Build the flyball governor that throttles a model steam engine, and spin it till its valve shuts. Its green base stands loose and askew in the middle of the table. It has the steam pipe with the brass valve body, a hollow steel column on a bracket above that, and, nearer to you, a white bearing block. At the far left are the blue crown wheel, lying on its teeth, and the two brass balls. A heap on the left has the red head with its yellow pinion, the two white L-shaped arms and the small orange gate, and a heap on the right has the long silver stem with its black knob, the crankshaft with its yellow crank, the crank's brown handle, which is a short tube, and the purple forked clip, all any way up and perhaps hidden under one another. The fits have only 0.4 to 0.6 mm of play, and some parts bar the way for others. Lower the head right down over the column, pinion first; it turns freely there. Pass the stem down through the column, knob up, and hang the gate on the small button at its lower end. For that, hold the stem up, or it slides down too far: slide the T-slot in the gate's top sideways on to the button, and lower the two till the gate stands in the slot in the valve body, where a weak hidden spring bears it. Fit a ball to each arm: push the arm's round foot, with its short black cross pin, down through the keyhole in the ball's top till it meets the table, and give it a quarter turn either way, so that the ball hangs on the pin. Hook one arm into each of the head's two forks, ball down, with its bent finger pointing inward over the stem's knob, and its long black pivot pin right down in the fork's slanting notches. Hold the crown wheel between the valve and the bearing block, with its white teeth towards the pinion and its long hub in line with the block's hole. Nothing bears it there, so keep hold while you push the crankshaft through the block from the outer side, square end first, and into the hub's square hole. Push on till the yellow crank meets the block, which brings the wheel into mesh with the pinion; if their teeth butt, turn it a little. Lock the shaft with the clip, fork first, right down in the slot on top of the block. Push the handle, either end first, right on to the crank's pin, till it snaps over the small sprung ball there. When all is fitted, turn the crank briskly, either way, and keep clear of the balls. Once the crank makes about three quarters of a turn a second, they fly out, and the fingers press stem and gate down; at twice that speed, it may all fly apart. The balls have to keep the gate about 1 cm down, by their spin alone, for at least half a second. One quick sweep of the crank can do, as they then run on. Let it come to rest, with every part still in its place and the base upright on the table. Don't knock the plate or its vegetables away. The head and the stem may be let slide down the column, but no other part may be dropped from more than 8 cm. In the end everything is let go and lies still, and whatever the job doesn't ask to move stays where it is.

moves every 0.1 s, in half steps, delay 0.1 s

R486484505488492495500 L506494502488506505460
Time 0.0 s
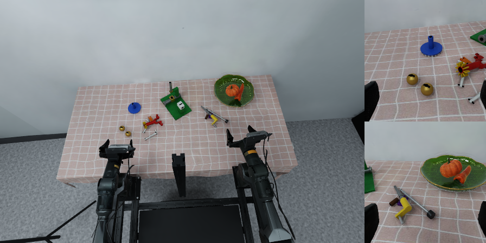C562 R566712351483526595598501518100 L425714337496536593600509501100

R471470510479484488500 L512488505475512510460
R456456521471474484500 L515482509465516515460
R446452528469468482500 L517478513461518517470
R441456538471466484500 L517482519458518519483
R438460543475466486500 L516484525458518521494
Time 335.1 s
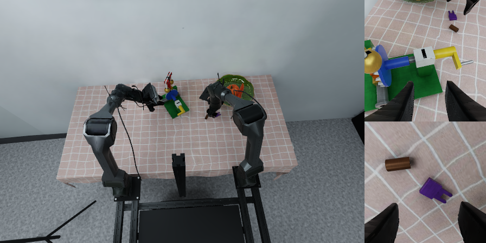C562 R546740390515599503547491588059 L473714393574564522528500404029

R492480497499450488500
R494480496497450486500
R494480496497450486500
R494480496497450486500
R494480496495452486500
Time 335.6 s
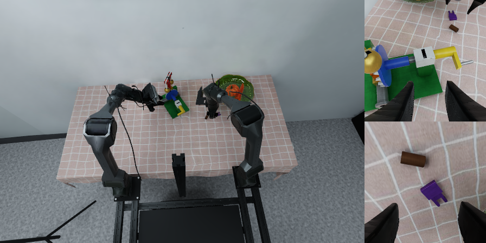C562 R544739389522597507514489598059 L473714393574564522528500404029

R494480496495452484500
R494480496495452484500
R494478498495452484500
R496484500495452484500
R498490502495452484500
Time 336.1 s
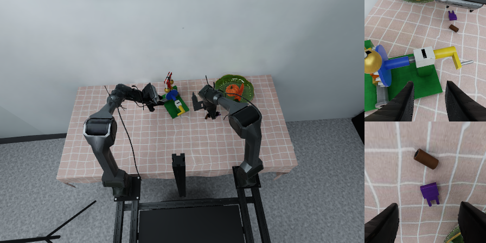C562 R542738389528595512480493598059 L473714393574564522528500404029

R504500502497466488500
R508508503496480494500
R508512503498492498500
R506514502
R508518503
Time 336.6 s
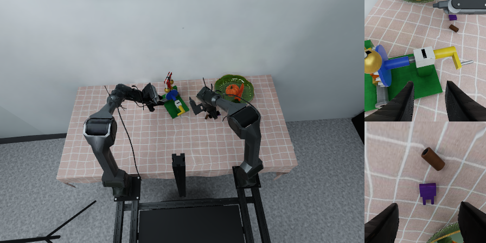C562 R542739389530594515466496594059 L473714393574564522528500404029

R510518503498498498500
R512518505
R510512503
R510506503
R508502501
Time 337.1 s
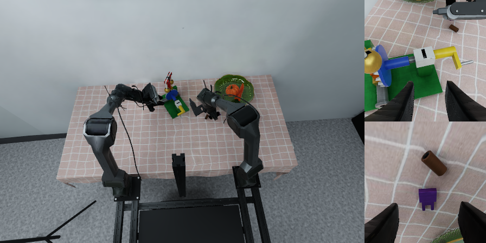C562 R542742389531594515464497593059 L473714393574564522528500404029

R508502501
R508502501
R508500501
R506500500
hold
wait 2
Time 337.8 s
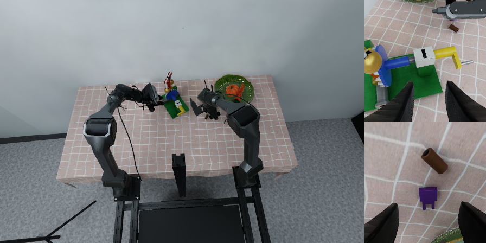C562 R543742389531594515465497594059 L473714393574564522528500404029

R506516504498498498483
R510528507498496500483
R512534507496496500491
R510530507
R504518506
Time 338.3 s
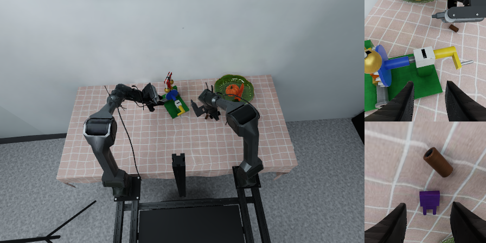C562 R545746390531594513463499593044 L473714393574564522528500404029

R502514504
R502514504
R504516504
R506518504
R506518502
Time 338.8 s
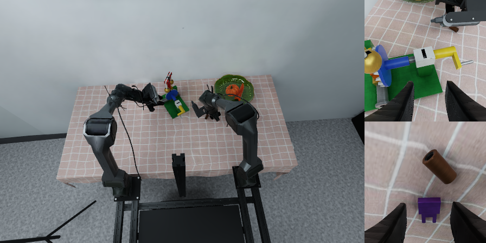C562 R546749391531594513463499593044 L473714393574564522528500404029

R504512502
R500508502
hold
hold
hold
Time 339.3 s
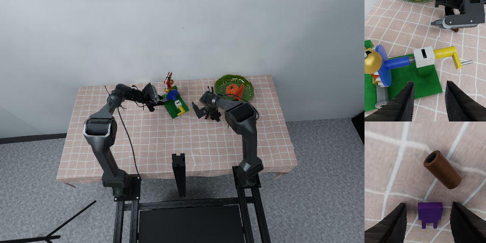C562 R547751391531594513462500592044 L473714393574564522528500404029

hold
R500500500502502500460
R500500500502502500460
R500500500500502500472
R498498500500500500478
R498498500500500500478
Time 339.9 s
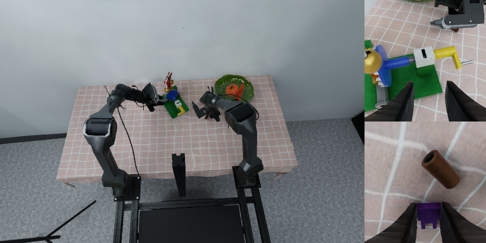C562 R547751391531594514463499593023 L473714393574564522528500404029

R498498500500500500478
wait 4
R492486499
R488472497
R490450497
R492432493
R496422494
R498420494
R498444494
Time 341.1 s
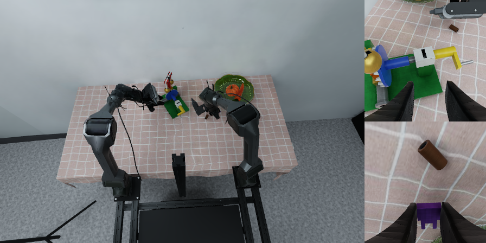C562 R545741391531594514464498593023 L473714393574564522528500404029

R500466494
R500484494
R500488496
R498490496
R498488496
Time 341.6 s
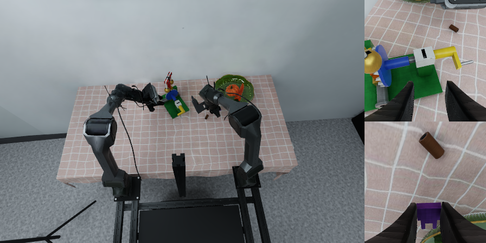C562 R545738391531594514464499593023 L473714393574564522528500404029

R500490498
R500494500
hold
hold
hold
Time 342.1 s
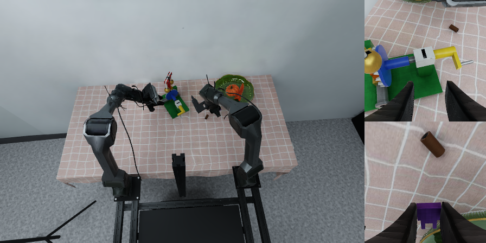C562 R545737391531594514463499593023 L473714393574564522528500404029

R486470501504502506490
R474440500505504512490
R448440502510508525490
R430458503515510533490
R418478502517514539490
R409488505517516543490
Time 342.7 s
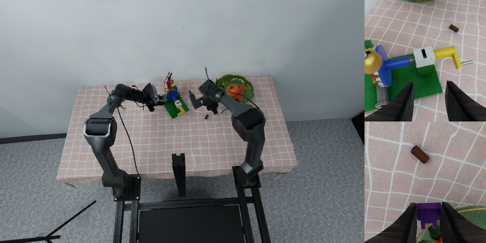C562 R536727391518597519469488594023 L473714393574564522528500404029

R407494507517518545490
R407498505514518547490
R409498503514520547490
R411496503514520547490
R413492503512522547490
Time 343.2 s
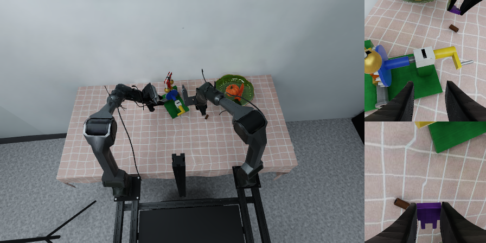C562 R518726391492596528486471595023 L473714393574564522528500404029

R417488506510522549490
R421484506510524549490
R425482506510524549490
R429480505508526549490
R433478507506526549490
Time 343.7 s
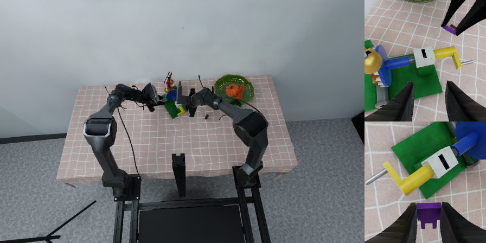C562 R503723391468587537510464593023 L473714393574564522528500404029

R441474508506528547490
R445472510506528547490
R451470510506528547490
R457468511506530549490
R465468513504530548490
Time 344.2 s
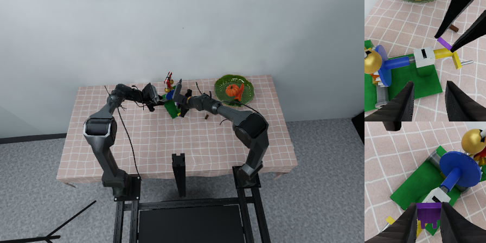C562 R493720392453576545533467589023 L473714393574564522528500404029

R471468514504532546490
R477470516505532544490
R483470517507532545490
R492472519507534545490
R498474520507536545490
